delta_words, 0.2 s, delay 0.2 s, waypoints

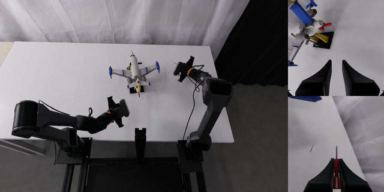R 247 807 682, -31 51 80, 39 -70 60, 9. L -97 798 383, 38 62 69, 35 59 -73, 20. Camera 918, 2 87 49, 100 -2 0

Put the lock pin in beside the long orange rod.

R left 23 up 10 near 62 tipaway 4 ccw 13 tipright 3 close 9 L left 8 down 4 near 5 tipaway 6 cw 5 tipleft 9 open 1
